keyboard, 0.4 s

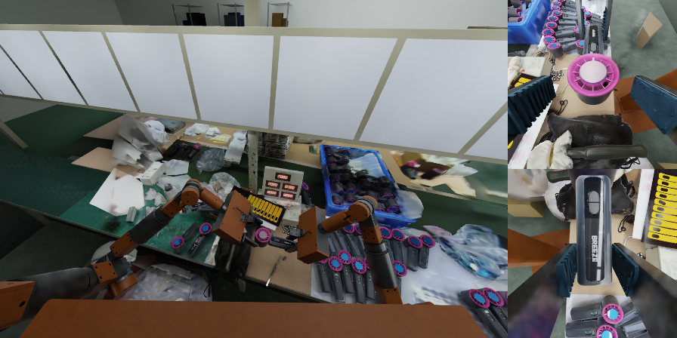R 133 630 295, -48 87 11, 23 0 97, 34. L 9 600 324, 69 71 -15, -21 1 -98, 80. Base. Camera 822, 0 66 75, 100 0 0

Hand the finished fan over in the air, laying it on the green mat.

R> x34 L> d23 f24 s8 k1 x41
